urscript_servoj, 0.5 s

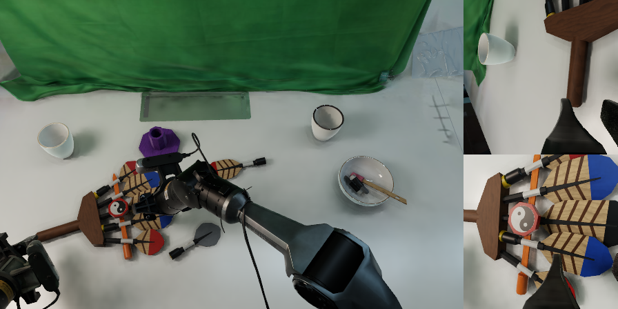R joints 49 133 -110 6 39 24, 339 156 56, 17 43 -89, 39 -86 -33, 53. L joints 51 77 -14 87 -40 29, 247 394 64, 76 -1 -65, -63 -29 -73, 34. Camera 12 15 824, 51 -2 -86, -1 -100 2
servoj([0.8540, 2.3207, -1.9151, 0.1000, 0.6852, 0.4263]) # right
rq_move(118) # right
servoj([0.8934, 1.3458, -0.2362, 1.5103, -0.7045, 0.5023]) # left
rq_move(168) # left

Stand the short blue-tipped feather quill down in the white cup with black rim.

servoj([0.6855, 2.2255, -1.7924, 0.3769, 0.9572, 0.9889]) # right
rq_move(117) # right
rq_move(167) # left
